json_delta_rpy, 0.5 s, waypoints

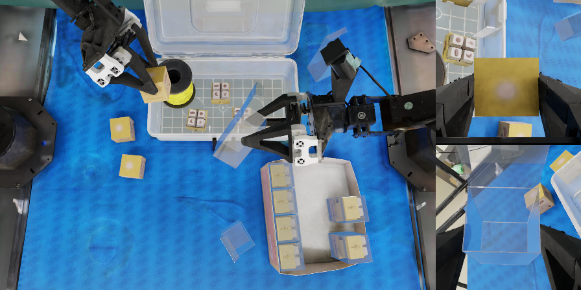R -14 -48 208, -4 97 -24, 72 -13 -68, 51. L 76 122 207, -39 -61 -69, -86 -2 51, 39. Camera -138 10 678, 20 0 -98, 1 -100 0

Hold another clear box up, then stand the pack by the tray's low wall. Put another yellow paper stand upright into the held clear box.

{"right": {"position": {"x": -43.3, "y": 80.6, "z": -3.5}, "rotation": {"roll": -8.7, "pitch": 5.9, "yaw": 13.6}, "grip": 0.64}, "left": {"position": {"x": -21.3, "y": -51.8, "z": 39.2}, "rotation": {"roll": 0.3, "pitch": 10.3, "yaw": -6.5}, "grip": 0.44}}
